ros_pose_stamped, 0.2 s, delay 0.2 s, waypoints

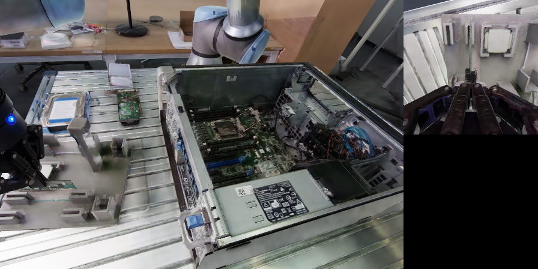R 454 449 83, -1 -1 -100, -20 -98 1, 1. Camera 267 689 418, -28 -63 -72, -95 28 12
pose: {position: {x: 0.4540, y: 0.4491, z: 0.0826}, orientation: {x: 0.995, y: -0.099, z: -0.004, w: 0.004}}
gripper: {position: 0.0013}

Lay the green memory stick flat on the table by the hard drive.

pose: {position: {x: 0.4680, y: 0.4470, z: 0.1026}, orientation: {x: 0.996, y: -0.093, z: -0.006, w: -0.001}}
gripper: {position: 0.0001}
